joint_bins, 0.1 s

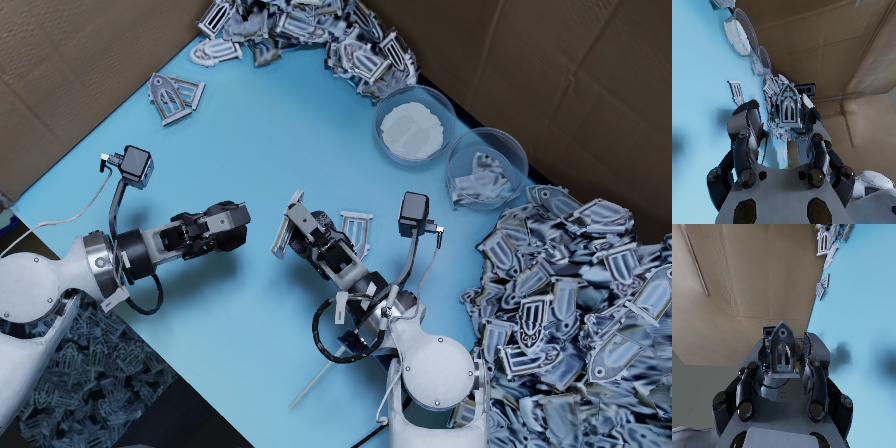R joints -77 -96 71 -82 -12 -3 41, 446 124 171, 49 87 -5, 8 -10 -99, 48. L joints 98 -70 -94 -99 -8 -13 -46, 417 190 172, 69 -71 -11, -9 -24 97, 60. Camera 202 -20 1022, 28 11 -95, 37 -93 0

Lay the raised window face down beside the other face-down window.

132 130 123 126 118 136 128 12 124 132 129 127 136 133 130 127
